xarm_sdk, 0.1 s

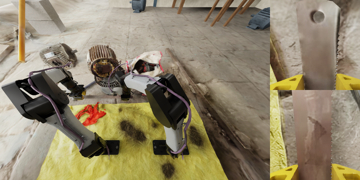R 326 85 36, 5 19 -98, 100 -1 5, 30. L 332 428 31, -7 -1 -100, 100 -1 -7, 30. Camera 53 7 582, 52 0 -85, 0 -100 0
right.set_servo_cartesian([326.3, 85.2, 36.0, 177.2, -10.9, 89.8])
right.set_gripper_position(272)
left.set_servo_cartesian([332.0, 428.3, 31.3, -175.7, 0.5, 89.4])
left.set_gripper_position(270)

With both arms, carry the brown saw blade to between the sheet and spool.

right.set_servo_cartesian([339.5, 83.4, 32.6, 176.1, -9.9, 90.5])
right.set_gripper_position(0)
left.set_servo_cartesian([338.7, 427.2, 33.9, -174.8, 0.4, 89.1])
left.set_gripper_position(0)
